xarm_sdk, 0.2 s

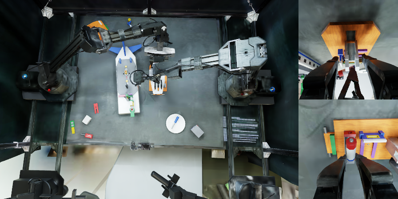R 3 -62 49, 1 -7 -100, 100 1 1, 14. L 88 -55 43, -57 2 -82, -1 -100 -2, 41. Camera -248 -16 963, 18 0 -98, 3 -100 0
right.set_servo_cartesian([2.8, -62.4, 48.8, 179.6, 3.9, 90.8])
right.set_gripper_position(184)
left.set_servo_cartesian([88.0, -54.7, 43.2, -178.9, 34.5, 0.2])
left.set_gripper_position(544)

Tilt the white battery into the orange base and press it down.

right.set_gripper_position(0)
left.set_servo_cartesian([90.8, -56.4, 56.3, -180.8, 33.9, -0.2])
left.set_gripper_position(541)
